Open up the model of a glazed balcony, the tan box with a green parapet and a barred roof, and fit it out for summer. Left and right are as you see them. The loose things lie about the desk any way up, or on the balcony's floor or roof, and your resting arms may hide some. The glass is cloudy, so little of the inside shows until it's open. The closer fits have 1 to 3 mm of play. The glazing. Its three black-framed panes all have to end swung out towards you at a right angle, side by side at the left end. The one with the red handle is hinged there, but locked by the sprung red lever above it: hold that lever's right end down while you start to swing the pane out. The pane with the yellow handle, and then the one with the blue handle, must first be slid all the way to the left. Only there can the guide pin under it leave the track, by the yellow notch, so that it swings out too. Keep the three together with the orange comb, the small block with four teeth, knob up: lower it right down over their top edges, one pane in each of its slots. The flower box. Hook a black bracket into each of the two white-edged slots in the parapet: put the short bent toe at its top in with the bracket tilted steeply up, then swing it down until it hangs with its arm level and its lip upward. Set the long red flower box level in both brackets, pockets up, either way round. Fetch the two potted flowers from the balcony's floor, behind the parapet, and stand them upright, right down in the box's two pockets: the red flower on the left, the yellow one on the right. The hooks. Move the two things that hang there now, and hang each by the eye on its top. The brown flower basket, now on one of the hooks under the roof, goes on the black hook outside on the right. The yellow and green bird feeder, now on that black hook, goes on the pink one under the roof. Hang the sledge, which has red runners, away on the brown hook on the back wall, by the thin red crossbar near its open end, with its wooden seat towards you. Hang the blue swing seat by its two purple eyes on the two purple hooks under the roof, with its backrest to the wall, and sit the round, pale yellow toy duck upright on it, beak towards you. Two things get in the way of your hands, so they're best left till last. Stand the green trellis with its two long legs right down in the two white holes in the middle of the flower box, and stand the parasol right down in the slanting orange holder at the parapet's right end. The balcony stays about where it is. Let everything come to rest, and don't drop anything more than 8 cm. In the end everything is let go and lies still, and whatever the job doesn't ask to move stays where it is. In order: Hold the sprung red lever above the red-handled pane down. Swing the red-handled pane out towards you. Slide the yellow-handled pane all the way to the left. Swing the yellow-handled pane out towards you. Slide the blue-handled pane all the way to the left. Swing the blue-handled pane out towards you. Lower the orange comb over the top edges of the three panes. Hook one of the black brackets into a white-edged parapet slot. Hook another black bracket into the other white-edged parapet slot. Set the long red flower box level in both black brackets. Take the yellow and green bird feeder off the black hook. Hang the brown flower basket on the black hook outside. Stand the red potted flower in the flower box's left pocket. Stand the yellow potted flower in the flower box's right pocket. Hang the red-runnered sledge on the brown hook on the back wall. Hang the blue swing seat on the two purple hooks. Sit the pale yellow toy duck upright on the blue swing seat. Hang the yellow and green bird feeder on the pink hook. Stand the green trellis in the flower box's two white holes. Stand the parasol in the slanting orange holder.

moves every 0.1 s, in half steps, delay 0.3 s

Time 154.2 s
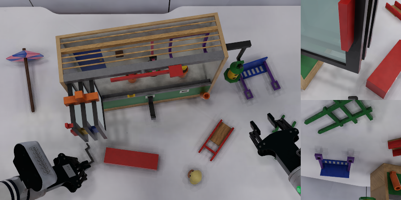C572 R563683298470551581409511459034e605600258 L464709275553577535555499417005e409595260

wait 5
L504486500504504502496
L508472501509508505496
L516472504515516508496
L520482502519522510496
L526490501521524512496
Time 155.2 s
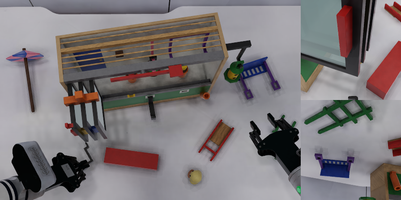C572 R563683298470551581409511459034e605600258 L464706275553577536554502416005e409593260

L528494499521526512496
L530496499521526512496
L530498501523526513496
L532500502523526513496
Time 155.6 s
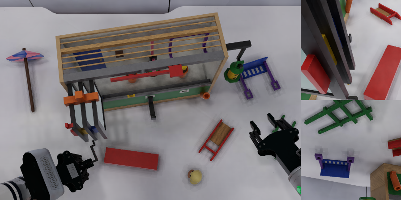C572 R563683298470551581409511459034e605600258 L467703275552576538538519410004e412592262

L530500501523526513496
L530500503521526514496
L530500503521526514496
L531498508523526515496
